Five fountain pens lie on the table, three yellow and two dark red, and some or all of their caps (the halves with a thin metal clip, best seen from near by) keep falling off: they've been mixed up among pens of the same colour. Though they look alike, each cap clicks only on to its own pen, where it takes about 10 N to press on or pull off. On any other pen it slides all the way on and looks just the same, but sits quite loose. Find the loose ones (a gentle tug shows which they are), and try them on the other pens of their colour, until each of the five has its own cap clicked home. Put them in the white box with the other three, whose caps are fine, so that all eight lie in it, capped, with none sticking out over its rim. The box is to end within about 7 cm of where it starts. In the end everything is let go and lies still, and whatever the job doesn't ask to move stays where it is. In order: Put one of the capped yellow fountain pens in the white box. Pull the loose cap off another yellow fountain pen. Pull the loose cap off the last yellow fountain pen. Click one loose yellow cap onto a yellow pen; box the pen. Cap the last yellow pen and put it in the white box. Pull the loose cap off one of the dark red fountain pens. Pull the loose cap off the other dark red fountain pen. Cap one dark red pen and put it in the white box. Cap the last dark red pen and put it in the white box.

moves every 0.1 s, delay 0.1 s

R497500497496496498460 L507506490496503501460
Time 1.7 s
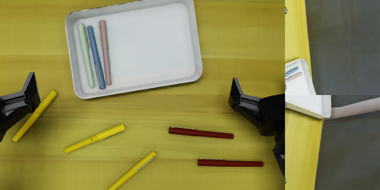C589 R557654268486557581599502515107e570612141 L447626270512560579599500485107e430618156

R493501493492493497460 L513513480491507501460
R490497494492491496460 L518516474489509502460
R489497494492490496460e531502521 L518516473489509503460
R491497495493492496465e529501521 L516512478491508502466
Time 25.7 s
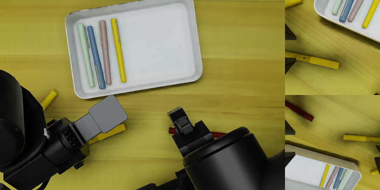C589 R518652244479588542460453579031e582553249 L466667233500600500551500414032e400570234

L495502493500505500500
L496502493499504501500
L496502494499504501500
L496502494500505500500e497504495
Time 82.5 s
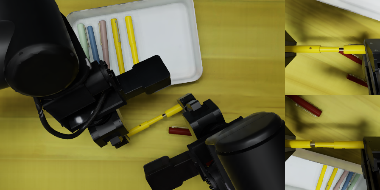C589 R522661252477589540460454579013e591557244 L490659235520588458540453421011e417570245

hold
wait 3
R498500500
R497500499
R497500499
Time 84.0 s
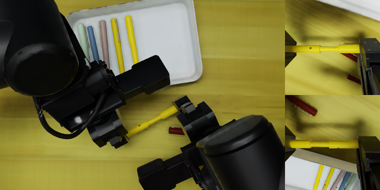C589 R520661251478588541460453579013e589559245 L490659234520588458540453421011e417570245

R495498501
R495501501
R496503500
R496501497
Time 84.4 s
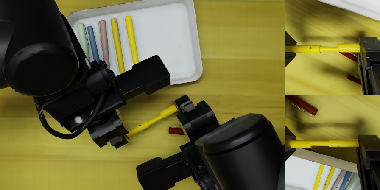C589 R520661252478588541460453579013e589559245 L490659235519589458540454421011e417570245

R495499494
R495498494
R495499495
R495499495
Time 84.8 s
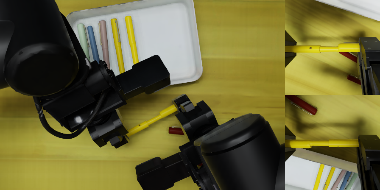C589 R520661252479588541460453579013e588559245 L490659235519589458540454421011e417570245

R495499495
R495499495
R495499495
R495499495
R495499495
R499499498
R503499499
R505499500
R506499502
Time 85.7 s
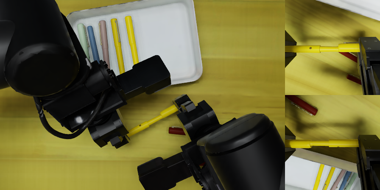C589 R520661252477588541460453579013e589559245 L490659235520588458540453421011e417570245

R507500503
R505500502
R503500500
R499500498
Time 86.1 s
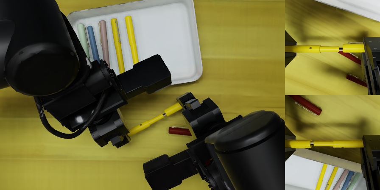C589 R522661253477588541460453579013e591557245 L491659235520588458540453421011e417570245

R497500497
R497500497
R498500498
hold
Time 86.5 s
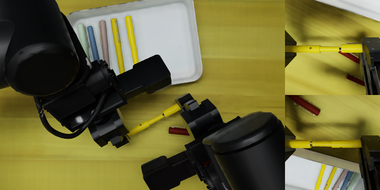C589 R522661252477588541460453579013e590557245 L491659235520588458540453421011e417570245

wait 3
R500499499
R498499498
R497500498
R497501497
R499502496
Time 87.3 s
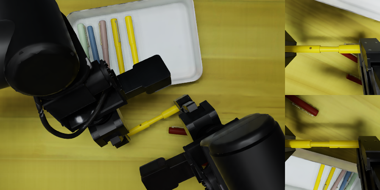C589 R521661251477588541460453579013e590558245 L490659235520588458540453421011e417570245

R499499497
R499497498
R497497500
R496499502
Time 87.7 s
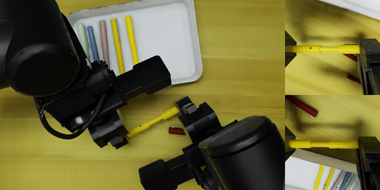C589 R521661251477589541460454579013e589559245 L490659234520588457540453421011e417570245

R496502501
R497503500
R498502497
R500500495
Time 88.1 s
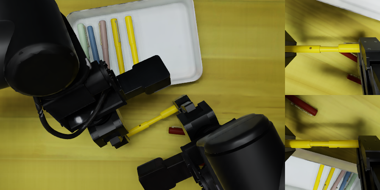C589 R520661252477588541460453579013e589559245 L490659235519588458540453421011e417570245

R498499496
R495499497
R495499497
R496500497
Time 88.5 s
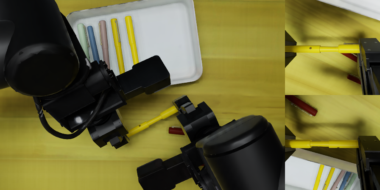C589 R520661251478588541460453579013e589559245 L490659234519588458540453421011e417570245

R496500497
R496500497
R496500497
R496499498
R496499498
R496499498
R500500500
R504500502
R506499503
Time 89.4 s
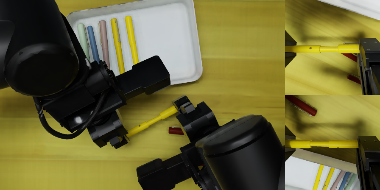C589 R520661251477588541460453579013e589559245 L490659235520588458540453421011e417570245

R507499503
R507500503
R505501502
R504500501
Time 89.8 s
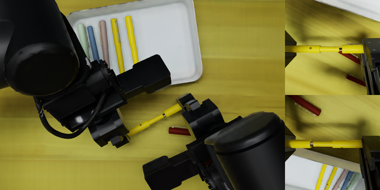C589 R522661252477588541460453579013e591557245 L491659235520588458540453421011e417570245

R500500499
R497500498
R497500498
hold
